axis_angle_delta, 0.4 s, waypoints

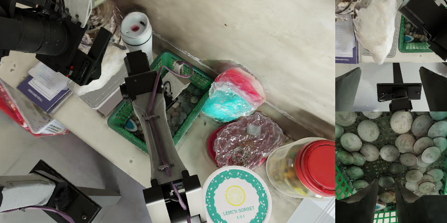R 329 161 23, 24 -5 -97, -18 -98 1, 24. L 276 275 320, 49 -1 -87, 0 -100 1, 87. Camera 169 -12 795, 24 18 -95, 57 -82 -1

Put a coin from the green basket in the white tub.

right position: 0.2 0.1 2.7; rotation: -0.55 -0.84 0.00 0.3; gripper: 2.2
left position: 0.0 0.0 0.0
